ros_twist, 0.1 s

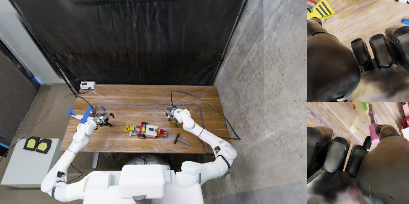R 519 -183 185, -10 -6 -99, -98 -14 10, 15, tips -25 -149 236, -24 -172 237, -7 -144 142, 13 -146 138, 32 -150 128. L 491 275 171, -5 -34 -94, 98 14 -10, 73, tips -42 128 234, -43 214 235, -12 152 144, 5 158 133, 24 162 123. Camera -106 -29 1373, 55 -2 -83, -2 -100 2

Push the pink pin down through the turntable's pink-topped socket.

right_twist: {linear: {x: 0.004, y: 0.150, z: 0.003}, angular: {x: 0.36, y: 0.08, z: 0.04}}
right_gripper: {position: 0.000}
right_thumb: {thumb_x: 0.000, thumb_y: 0.000, thumb_z: 0.000}
right_index: {index_x: 0.000, index_y: 0.000, index_z: 0.000}
right_middle: {middle_x: 0.000, middle_y: 0.000, middle_z: 0.000}
right_ring: {ring_x: 0.000, ring_y: 0.000, ring_z: 0.000}
right_little: {little_x: 0.000, little_y: 0.000, little_z: 0.000}
left_twist: {linear: {x: 0.000, y: 0.000, z: 0.000}, angular: {x: 0.00, y: 0.00, z: 0.00}}
left_gripper: {position: 0.076}
left_thumb: {thumb_x: 0.000, thumb_y: 0.000, thumb_z: 0.000}
left_index: {index_x: 0.000, index_y: 0.000, index_z: 0.000}
left_middle: {middle_x: 0.000, middle_y: 0.000, middle_z: 0.000}
left_ring: {ring_x: 0.000, ring_y: 0.000, ring_z: 0.000}
left_little: {little_x: 0.000, little_y: 0.000, little_z: 0.000}
